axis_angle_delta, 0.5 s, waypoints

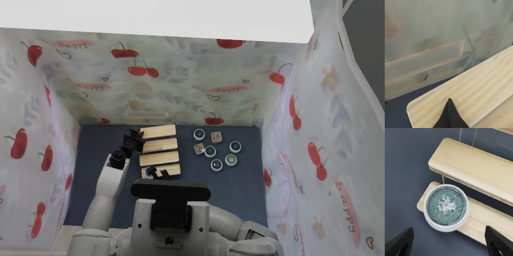R 359 146 122, 57 44 -70, 61 -79 0, 76. L 547 216 218, 82 -32 -48, -36 -93 0, 0. Camera 15 -48 1486, 41 1 -91, 6 -100 1

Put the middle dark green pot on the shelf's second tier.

right position: -0.7 -0.5 1.6; rotation: 0.88 0.43 -0.22 0.6; gripper: 7.7
left position: -0.1 0.1 -0.5; rotation: 0.40 0.56 0.73 1.4
